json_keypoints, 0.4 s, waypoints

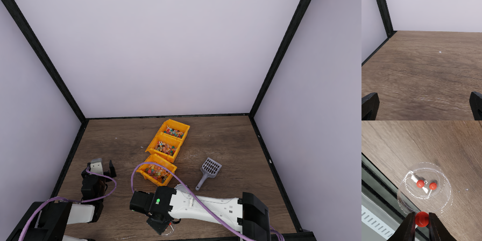R 99 20 117, 2 5 -100, 77 -64 -2, 12. L 361 331 97, 95 21 -23, 20 -98 -5, 87. Camera -55 -30 873, 66 -5 -75, -5 -100 1
{"right": {"points": [97.2, 13.9, 236.5, 87.0, 30.6, 117.0, 111.9, 10.0, 116.4]}, "left": {"points": [246.7, 306.2, 125.3, 371.6, 278.6, 94.8, 349.9, 383.7, 100.2]}}

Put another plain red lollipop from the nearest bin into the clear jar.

{"right": {"points": [101.5, 14.3, 177.2, 92.2, 29.3, 57.6, 114.7, 10.7, 57.1]}, "left": {"points": [246.7, 306.3, 125.3, 371.6, 278.8, 94.7, 349.8, 384.0, 100.2]}}
